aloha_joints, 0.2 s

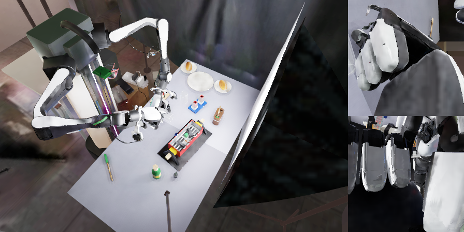R joints -10 -52 49 -135 23 57, 370 -77 151, -36 21 -91, -53 -85 2, 20, tips 33 93 71, 35 46 76, 22 74 4, 40 70 -7, 51 71 -24. L joints 54 -61 58 46 -42 91, 371 88 27, 16 -3 -99, -4 -100 2, 63, tips 32 -112 85, 34 -23 88, 20 -70 21, 33 -71 6, 48 -69 -7. Camera 799 -554 1161, -28 49 -83, 87 50 0
[0.944, -1.066, 1.014, 0.797, -0.738, 1.591, 0.63, 0.032, -0.112, 0.085, 0.034, -0.023, 0.088, 0.020, -0.070, 0.021, 0.033, -0.071, 0.006, 0.048, -0.069, -0.007, -0.168, -0.914, 0.847, -2.361, 0.402, 0.990, 0.21, 0.033, 0.093, 0.071, 0.035, 0.046, 0.076, 0.022, 0.074, 0.004, 0.040, 0.070, -0.007, 0.051, 0.071, -0.024]

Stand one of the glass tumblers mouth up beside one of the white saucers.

[0.840, -1.055, 1.072, 1.024, -0.714, 1.229, 0.70, 0.032, -0.112, 0.085, 0.034, -0.023, 0.088, 0.020, -0.070, 0.021, 0.033, -0.071, 0.006, 0.048, -0.069, -0.007, -0.168, -0.914, 0.847, -2.361, 0.402, 0.990, 0.27, 0.033, 0.092, 0.071, 0.035, 0.046, 0.076, 0.022, 0.074, 0.004, 0.040, 0.070, -0.007, 0.051, 0.071, -0.024]
